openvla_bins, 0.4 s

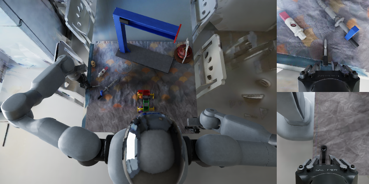R 329 227 1173, -7 31 95, -2 -95 31, 27. L -342 -36 1277, 21 37 90, 19 89 -41, 33. Camera 1217, -1 -31 -95

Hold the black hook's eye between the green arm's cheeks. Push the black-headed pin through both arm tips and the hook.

128 129 130 129 128 128 0 129 129 129 128 128 129 0
